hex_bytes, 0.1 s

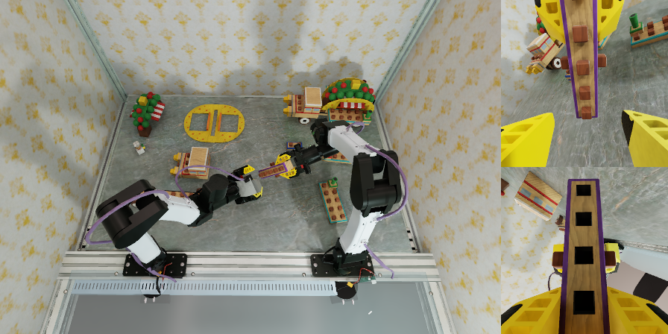R 106 799 448, -88 41 -22, 41 47 -78, 31. L 22 840 426, 77 28 58, 41 48 -78, 61. Camera 954, 1 87 49, 100 -1 0

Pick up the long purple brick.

8008008008077F7805FFF800800800800800800559
